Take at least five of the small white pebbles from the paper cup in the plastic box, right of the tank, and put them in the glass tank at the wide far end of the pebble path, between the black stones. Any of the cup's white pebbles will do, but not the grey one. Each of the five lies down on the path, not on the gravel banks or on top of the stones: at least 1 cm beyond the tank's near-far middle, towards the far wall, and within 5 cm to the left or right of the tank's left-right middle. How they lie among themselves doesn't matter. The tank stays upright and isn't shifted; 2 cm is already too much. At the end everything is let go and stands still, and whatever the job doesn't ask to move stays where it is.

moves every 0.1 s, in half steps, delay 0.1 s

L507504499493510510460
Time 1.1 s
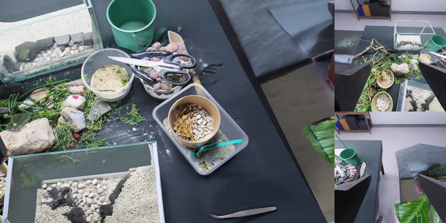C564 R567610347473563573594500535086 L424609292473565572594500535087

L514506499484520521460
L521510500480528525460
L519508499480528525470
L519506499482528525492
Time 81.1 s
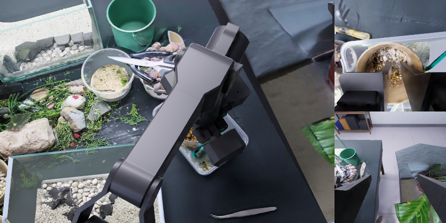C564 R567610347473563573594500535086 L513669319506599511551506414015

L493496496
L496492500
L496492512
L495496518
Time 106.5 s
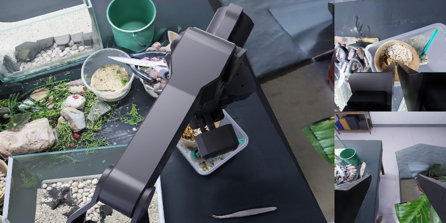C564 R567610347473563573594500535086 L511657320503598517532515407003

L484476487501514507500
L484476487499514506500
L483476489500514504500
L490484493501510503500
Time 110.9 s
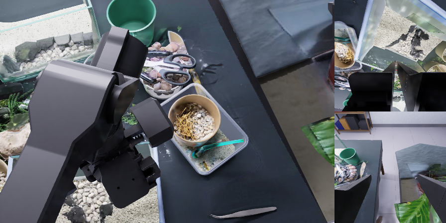C564 R567610347473563573594500535086 L474639292493600506413497451003

L483512489496518503500
L484514491496516503500
L483518493496518503500
L481522492495518502500
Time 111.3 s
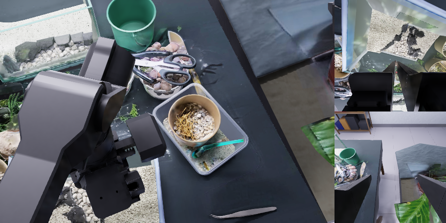C564 R567610347473563573594500535086 L471642289493600504407495463003

L481522492496520500500
L489514494497512501500
L490514497497510501500
L490520497497512501500
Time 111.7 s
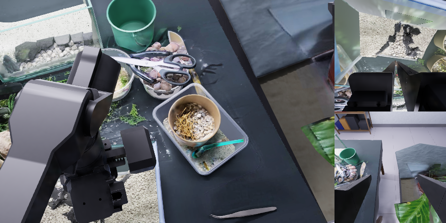C564 R567610347473563573594500535086 L468646288493600502404494473003

L484526496497514501500
L486526497497514501500
L486524497497514501500
L490518497497510501500
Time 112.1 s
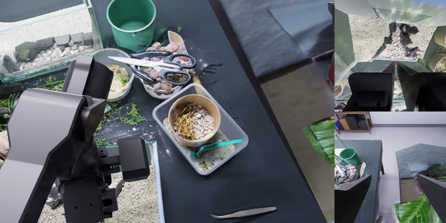C564 R567610347473563573594500535086 L466650288493600500402493481003

L494520499497508501500
L494524499
L494530499499506502500
L496524500
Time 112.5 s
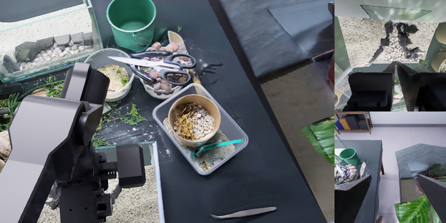C564 R567610347473563573594500535086 L464655287493600499401493487003

L498524504
L498528504
L498530504
L498526504
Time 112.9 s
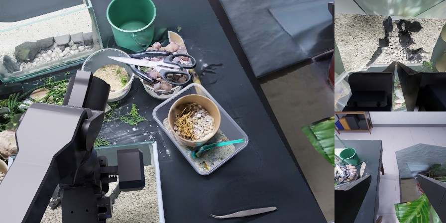C564 R567610347473563573594500535086 L464661288493600499401493489003

L498522504
L499520502
L500518504
L499512502
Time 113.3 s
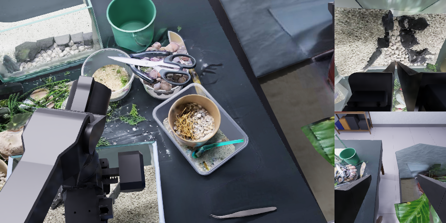C564 R567610347473563573594500535086 L463665288493600499401493488003

L499512502
L500514500
L500514500
L500512500
